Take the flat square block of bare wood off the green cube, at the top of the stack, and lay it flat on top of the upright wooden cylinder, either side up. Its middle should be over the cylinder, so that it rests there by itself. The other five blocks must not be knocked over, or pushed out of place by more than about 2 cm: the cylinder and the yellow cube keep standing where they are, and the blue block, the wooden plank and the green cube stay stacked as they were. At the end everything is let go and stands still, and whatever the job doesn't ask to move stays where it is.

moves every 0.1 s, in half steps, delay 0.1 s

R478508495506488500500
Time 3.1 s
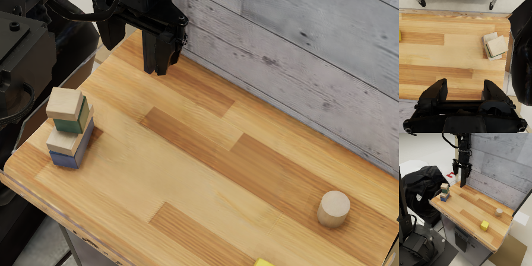C559 R485625349495599485413503550052

R455516488510478501500
R427526478514462501500
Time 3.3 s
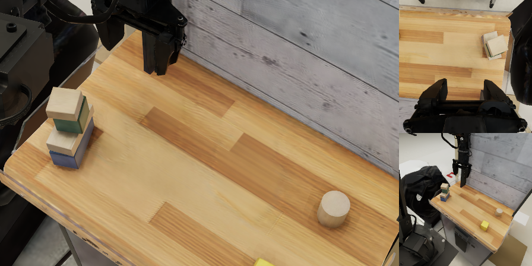C559 R482627348497599488410502545052

R407532475520452499500
R417532476516458499500
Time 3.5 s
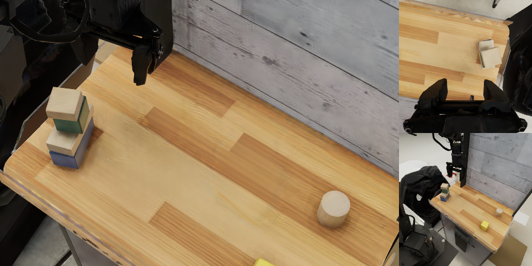C559 R474630346499600495404501529052

R431528480512464501500
R459518488508478502500
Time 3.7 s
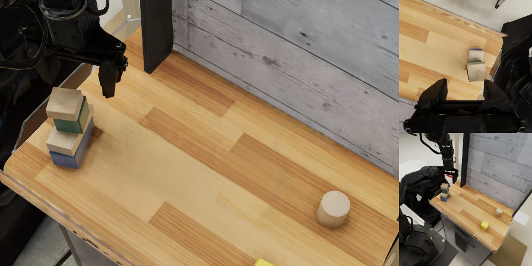C559 R467633345500600500401500516052

R476512491504490502500
R490506495
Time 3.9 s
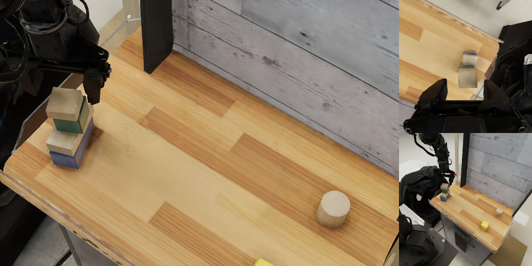C559 R465634344500600501401500511052

R494504494
R496502496
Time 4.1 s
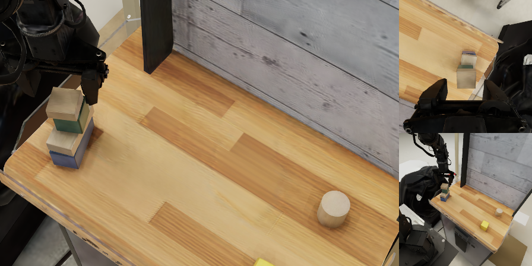C559 R465634344500600501401500511052

R496502496
R496502496
R496502496
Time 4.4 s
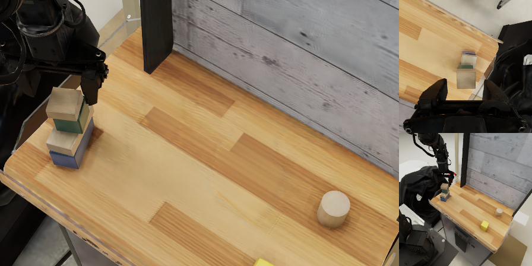C559 R465635344500600501401500511052

R498502496
hold
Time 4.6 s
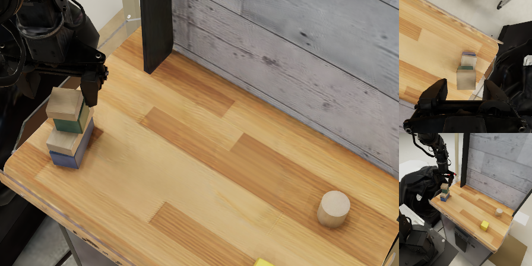C559 R465635343500600501401500511052

hold
hold
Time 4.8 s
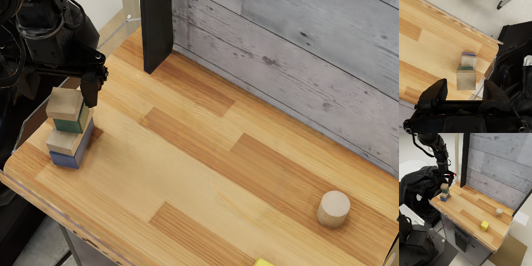C559 R465635343500600501401500511052

R498510498
R498518498
R496520498
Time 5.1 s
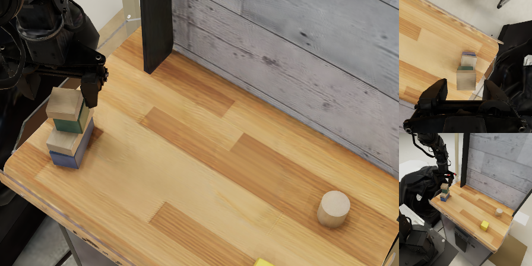C559 R465635343500600503401500511052

R498516498
R498514498
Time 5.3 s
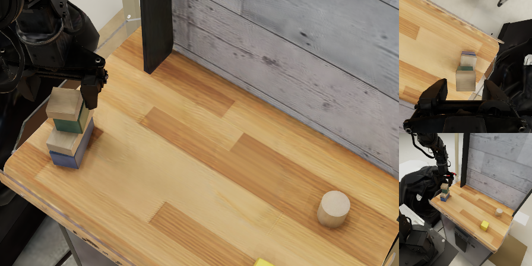C559 R464636344500600504401500510052

R498516500
R498518498
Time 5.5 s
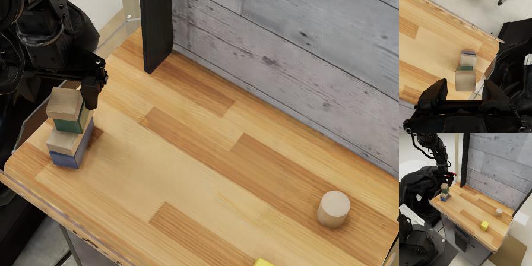C559 R464637344500600504401500510052

R498514498
R500508498
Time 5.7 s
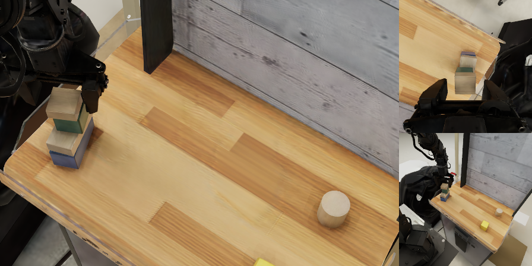C559 R464638343500600504401500510052

R498506500
R498506500
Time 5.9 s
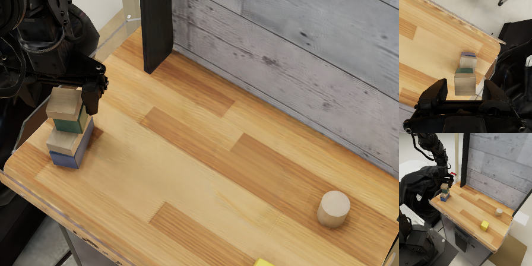C559 R464639344500600504401500510052

R500504500
R500502500500500500468
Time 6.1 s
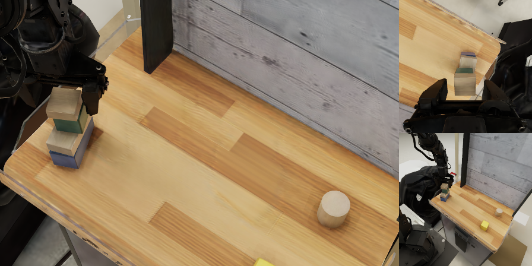C559 R464639344500600504401500510052

R498504498500500500468
R500502498498500500480
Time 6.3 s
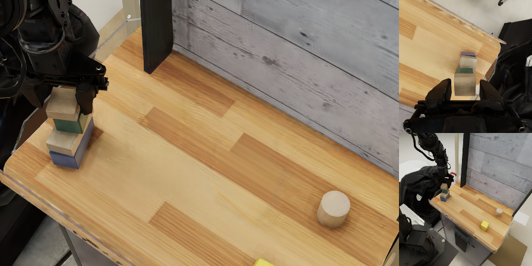C559 R464639344500600504401500510030

R500500500500500500491
R498502500500500500491
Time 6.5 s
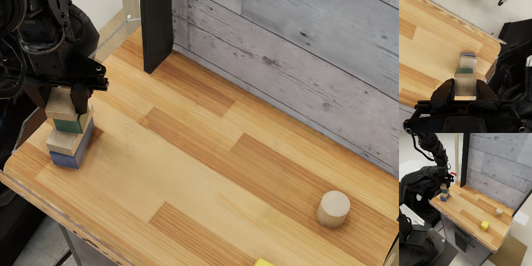C559 R464639344500600504401500510030

R500502500500500500491
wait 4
R500488500
R500480500
R516474495
R535472490500502500490
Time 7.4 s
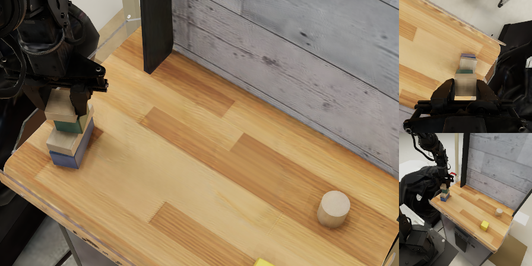C559 R464639343500600502400500510030

R573482480500506500490
R606494470502510500490
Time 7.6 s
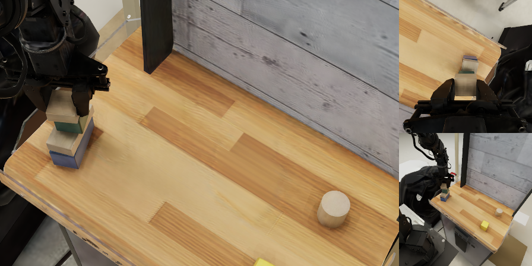C559 R468637342500600502400500507030

R634502459500516500490
R645504454500518500490
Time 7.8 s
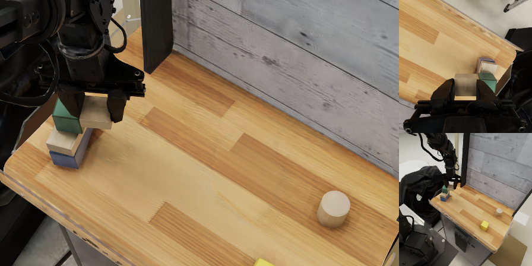C559 R479637338500600500400500508030

R653508454502518500490
R655514450502520500490
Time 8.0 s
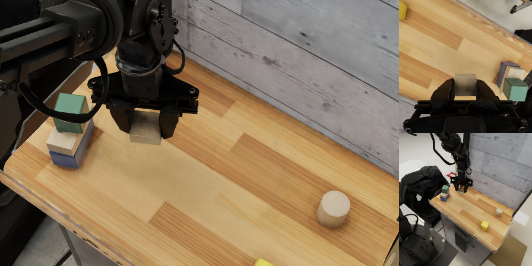C559 R493637333500600501401500510030

R647516452502520498490
R635520451500518500490
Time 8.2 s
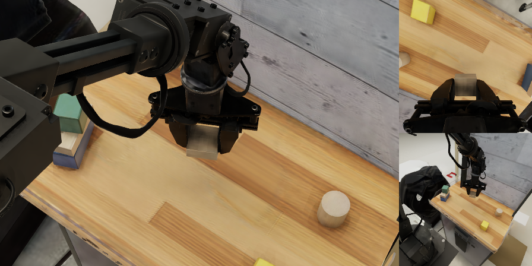C559 R506639330501600501401500514030

R621520456500514500490
R606522460500514500490
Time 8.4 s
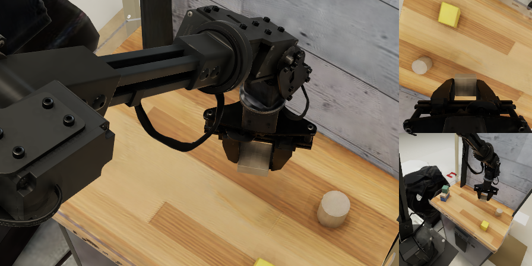C559 R518641327501600502401501517030

R582522464500512500490
R566520471500510502490
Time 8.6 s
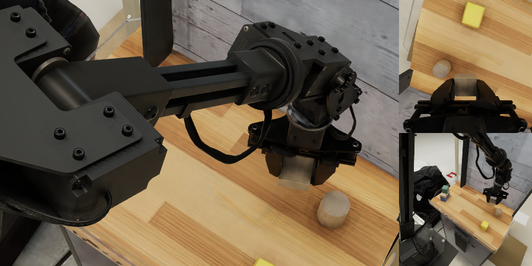C559 R526643324502600502402501520030

R545516478500508502490
R531512484
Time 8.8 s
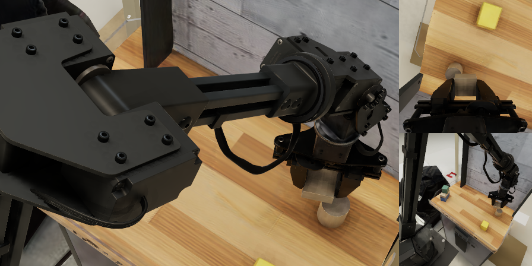C559 R531645323501600501402501522030

R521504487
R514500493
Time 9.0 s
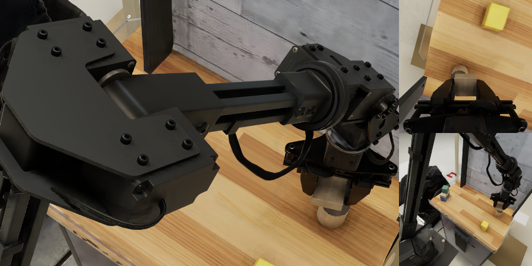C559 R532646322501600501402501522030

R510498493
R510496495
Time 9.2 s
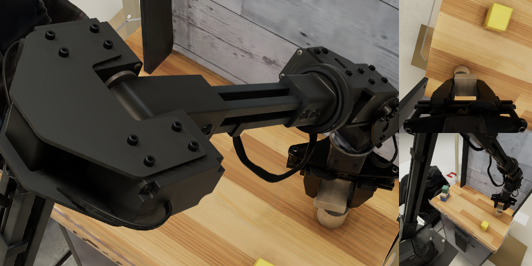C559 R532647322501600501402501522030

R508494496
R508494496
R508496494
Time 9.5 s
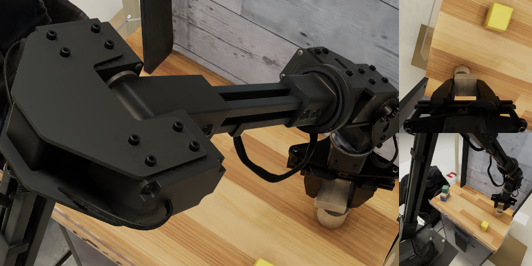C559 R532646322501600501402501522030

R506496496
R502498496
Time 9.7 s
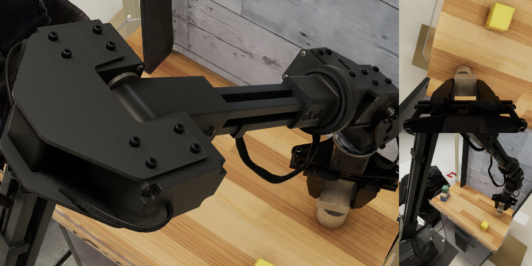C559 R533646322501600501403501523030

hold
hold
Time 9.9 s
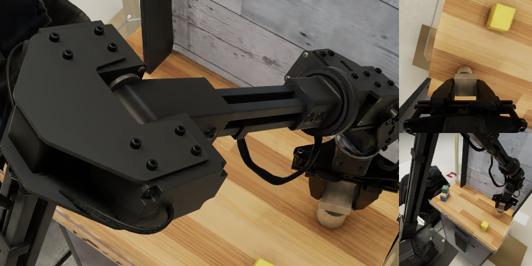C559 R533646321501600501403501523030

hold
R502504502
R502512504
R504510504
R502512502
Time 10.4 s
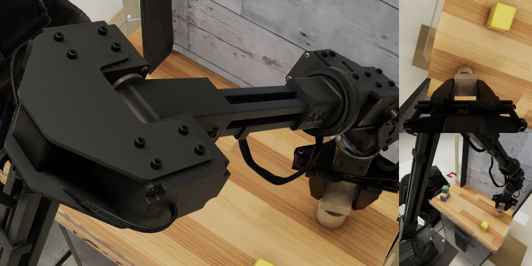C559 R533647321500600501403500523030

R504514502
R504512504
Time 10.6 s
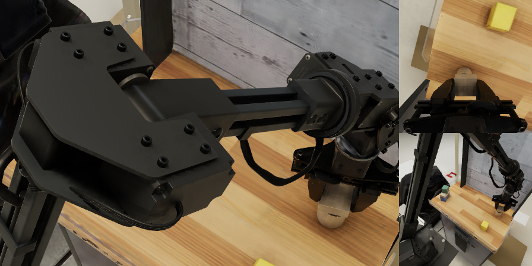C559 R533648321500600501403500523030

R502512502
R502512502
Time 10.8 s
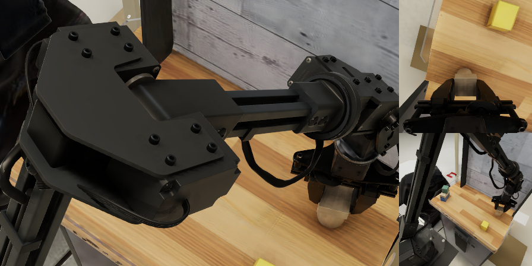C559 R533649322500600501403500523030

R502508504
R502506502
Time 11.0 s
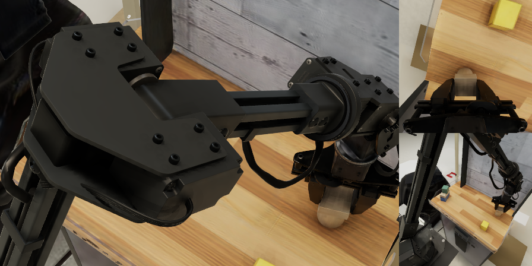C559 R534650322500600501403500523030

hold
R500504502
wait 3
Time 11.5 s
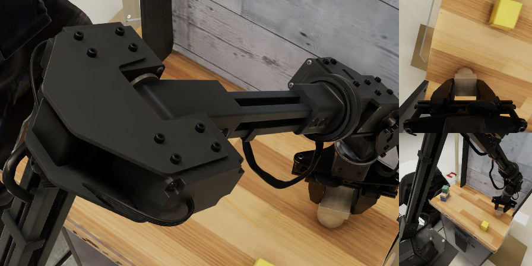C559 R534650322501600501403500523030

R500502502500500498516
R500500500500500500516
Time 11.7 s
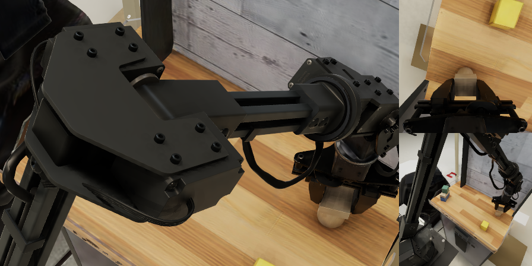C559 R534650322501600502403501523033

R498502500498500500512
hold
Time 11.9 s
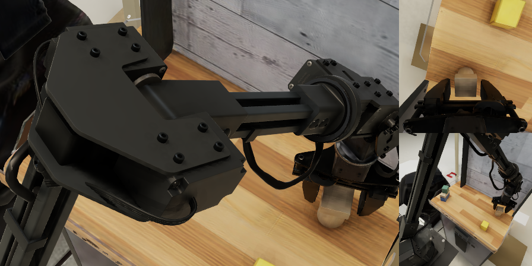C559 R534651322501600502403501523044

hold
hold
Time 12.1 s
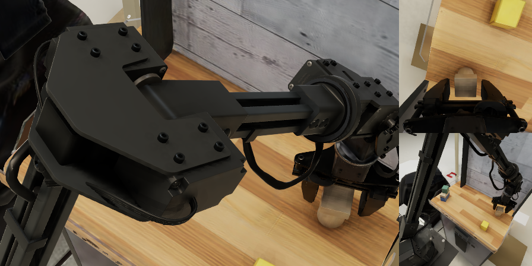C559 R534651322501600502403501523044

hold
R500484498500500500508
R500468502500500500508
R500448500500500500505
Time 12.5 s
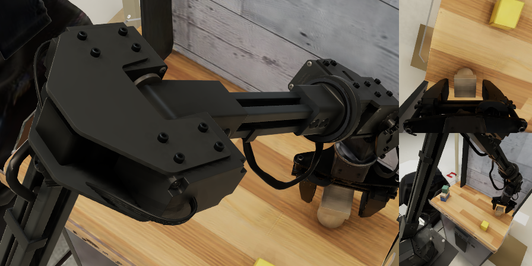C559 R533650321499600500403499523051

R502432502
R506434502
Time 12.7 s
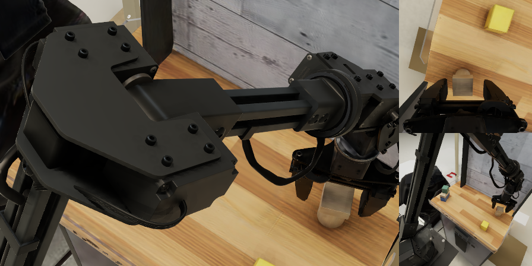C559 R533644321498600500403498523051

R504446502
R502472500
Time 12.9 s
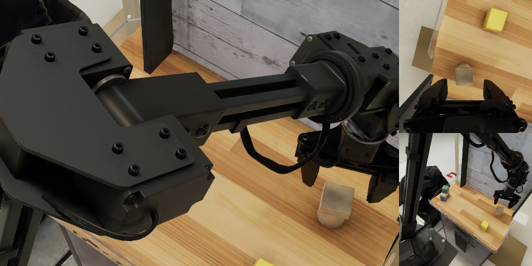C559 R533639321499600500403499523051

R502488500
R502496500
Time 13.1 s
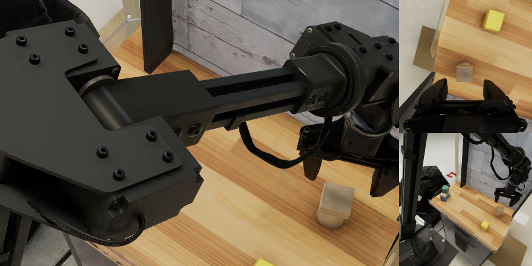C559 R533638322499600501403499523051

hold
hold
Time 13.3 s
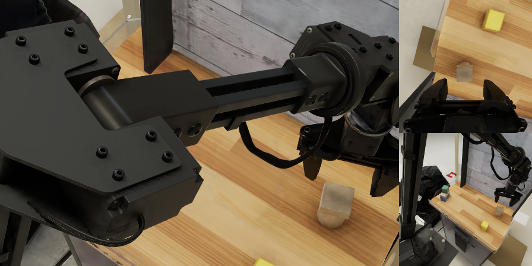C559 R533638322499600501403499523051

hold
hold
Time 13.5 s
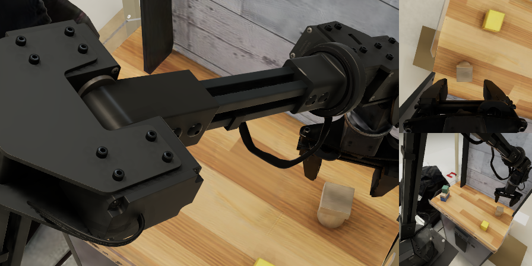C559 R533638322499600501403499523051

hold
hold
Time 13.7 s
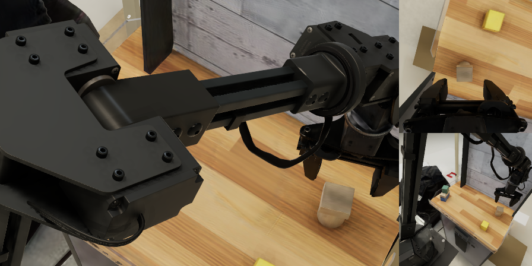C559 R533638322499600501403499523051

hold
hold
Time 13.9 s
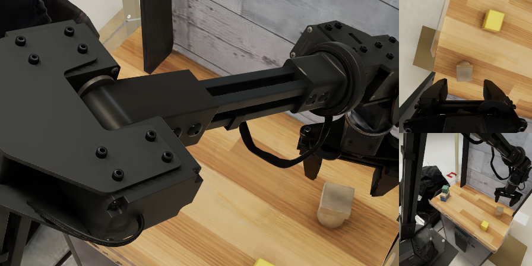C559 R533637322499600501403499523051

hold
hold
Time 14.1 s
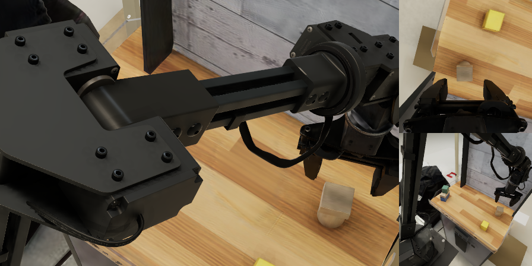C559 R533637322499600501403499523051

hold
hold
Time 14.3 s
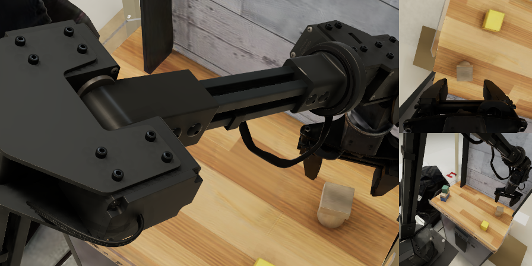C559 R533637322499600501403499523051

done
